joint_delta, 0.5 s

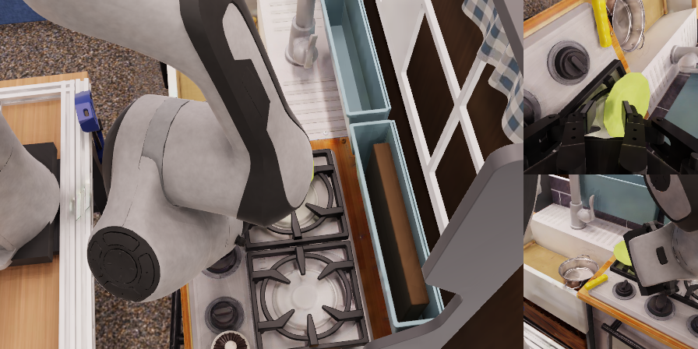R joints 1 8 -25 -163 91 136 59, 326 -34 43, 38 55 -74, 41 62 67, 32. Camera 295 -424 803, 5 48 -88, 99 -11 0

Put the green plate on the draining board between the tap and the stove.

R510502511506510505510501
